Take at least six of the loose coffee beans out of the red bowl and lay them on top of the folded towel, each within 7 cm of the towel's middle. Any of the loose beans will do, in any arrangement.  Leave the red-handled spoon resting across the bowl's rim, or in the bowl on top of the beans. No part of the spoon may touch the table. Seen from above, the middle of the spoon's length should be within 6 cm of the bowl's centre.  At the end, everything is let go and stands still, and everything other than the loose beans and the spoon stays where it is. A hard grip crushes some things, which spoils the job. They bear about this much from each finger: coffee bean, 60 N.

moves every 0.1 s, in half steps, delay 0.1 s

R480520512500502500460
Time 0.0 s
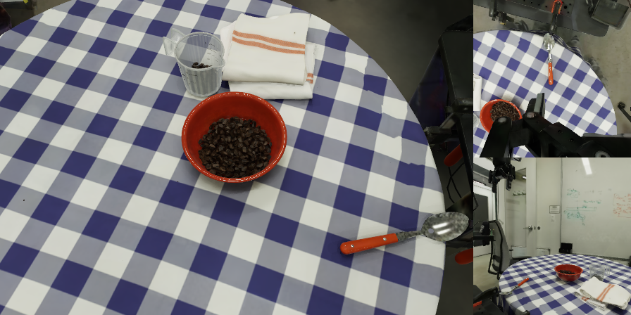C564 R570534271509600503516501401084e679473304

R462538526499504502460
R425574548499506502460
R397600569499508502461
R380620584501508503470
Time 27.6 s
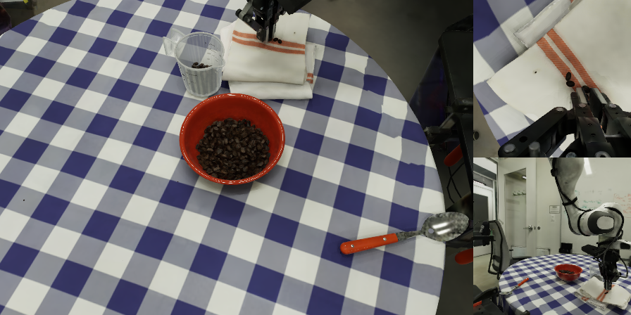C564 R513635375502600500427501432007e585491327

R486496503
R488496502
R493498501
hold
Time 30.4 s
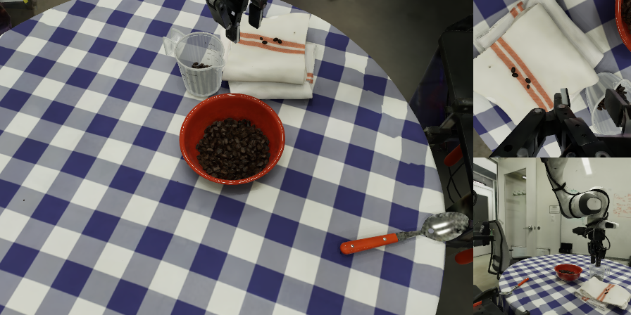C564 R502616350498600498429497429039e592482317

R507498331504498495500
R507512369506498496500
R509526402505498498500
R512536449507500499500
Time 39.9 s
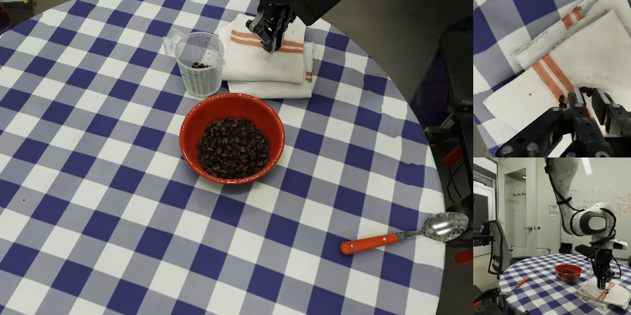C564 R516635368500600500431500427012e587488325

hold
R500500500499500497518
R500500500499500497518
R499498502501500498517
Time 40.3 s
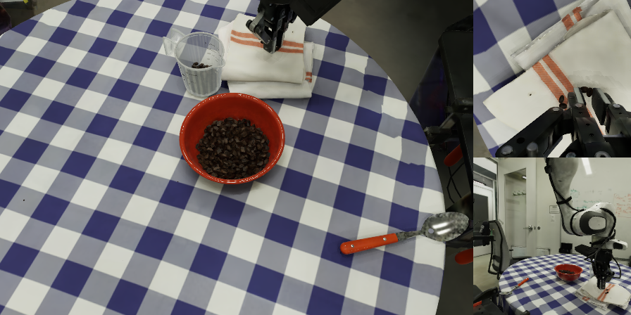C564 R516635368500600500431500427017e587488325

R497498503500500500509
R497498503
hold
hold
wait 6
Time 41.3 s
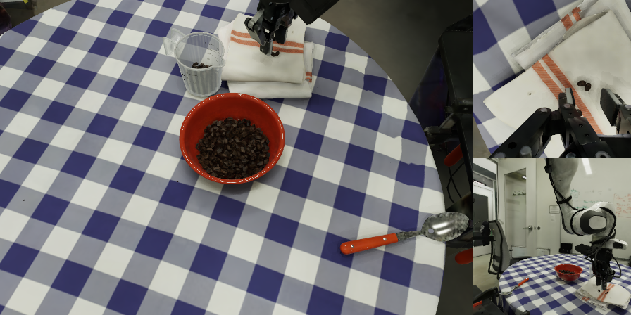C564 R516635368500600500431500427030e588488325

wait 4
R499476502500500500508
R499450502500500500508
R509406482500496500505
R519368462500492500500
R545382415503480499500
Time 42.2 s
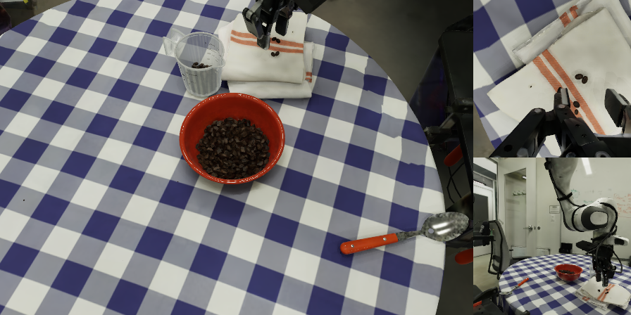C564 R515627368500600498432499427039e592484323

R573410372503472499500
R595452338504464500500
R607480323503460499500
R605490324504454501500
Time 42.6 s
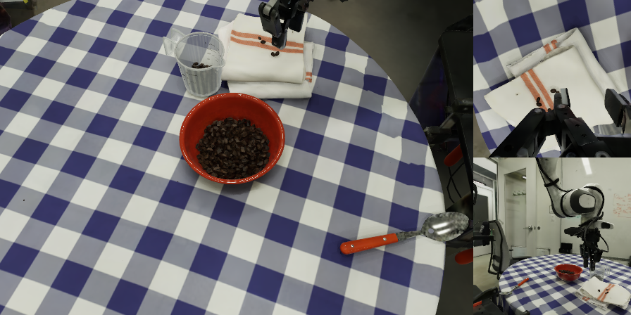C564 R521616352502600498442499419039e602475317

R600492331504450506500
R596490336505448509500
R593490337505446509500
R591488336504444510500
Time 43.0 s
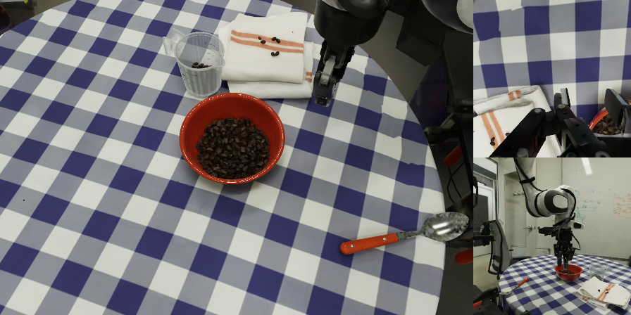C564 R536617323504600498466500406039e614469309

R589488337503444510500
R584486348503444510500
R578488359503446510500
R566488382502450512500
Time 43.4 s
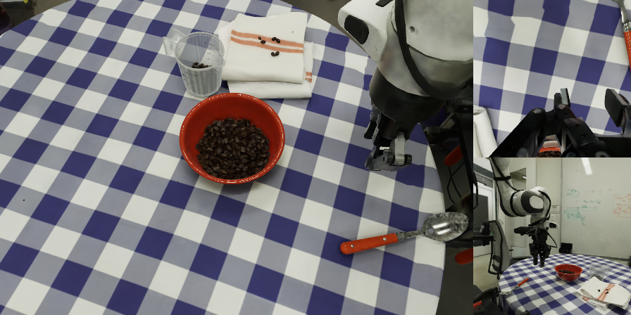C564 R547617302505600499490500401039e622466304

R555490399500454511500
R543490425500460511500
R532490442498466510500
R519492464498478510500
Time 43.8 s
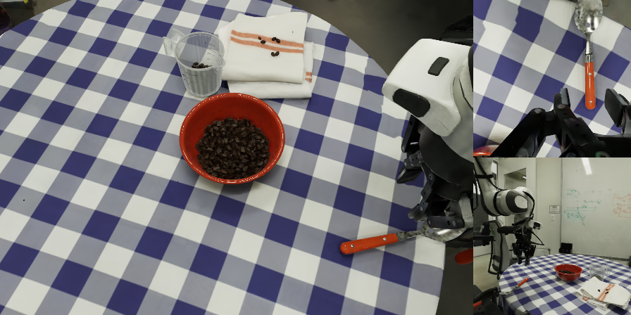C564 R556616286504600501515500401039e629465301

R508492480498488510500
R503494488499494508500
R501494492499498508500
R501494492499498508500
